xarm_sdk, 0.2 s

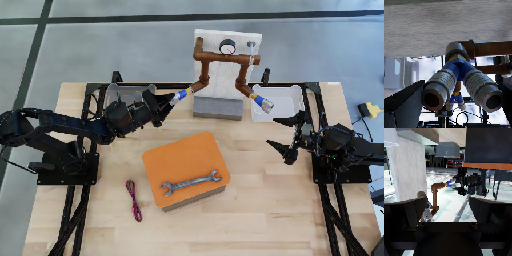R 73 -225 184, 36 93 -7, -93 36 -2, 80. L 165 109 234, 53 -85 1, -8 -4 100, 58. Camera -316 40 1032, 43 0 -90, 0 -100 -1
right.set_servo_cartesian([73.0, -225.0, 184.2, -165.8, 86.0, -97.1])
right.set_gripper_position(850)
left.set_servo_cartesian([165.5, 108.7, 233.8, 89.6, -4.9, 32.3])
left.set_gripper_position(620)

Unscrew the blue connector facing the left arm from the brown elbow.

left.set_servo_cartesian([165.5, 108.8, 233.8, 89.5, 0.5, 32.2])
left.set_gripper_position(733)
